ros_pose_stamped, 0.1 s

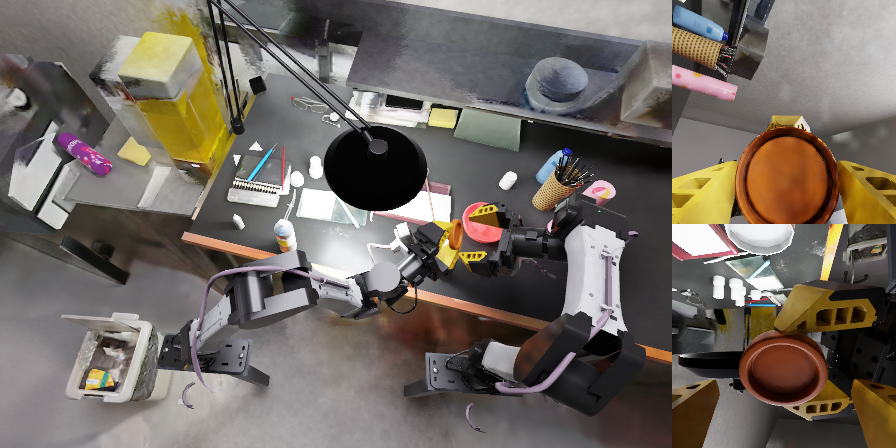R 237 -254 238, 28 82 -50, -95 32 -1, 85. L 243 -220 221, 65 -72 24, 18 46 87, 62. Camera -99 -1 908, 46 3 -89, 7 -100 0
right_pose: {position: {x: 0.2372, y: -0.2536, z: 0.2376}, orientation: {x: -0.506, y: 0.701, z: 0.288, w: 0.411}}
right_gripper: {position: 0.0846}
left_pose: {position: {x: 0.2432, y: -0.2195, z: 0.2207}, orientation: {x: 0.510, y: 0.345, z: 0.110, w: 0.780}}
left_gripper: {position: 0.0618}

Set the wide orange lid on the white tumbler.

right_pose: {position: {x: 0.2402, y: -0.2454, z: 0.2334}, orientation: {x: -0.495, y: 0.703, z: 0.301, w: 0.413}}
right_gripper: {position: 0.0845}
left_pose: {position: {x: 0.2433, y: -0.2196, z: 0.2206}, orientation: {x: 0.510, y: 0.345, z: 0.110, w: 0.780}}
left_gripper: {position: 0.0510}
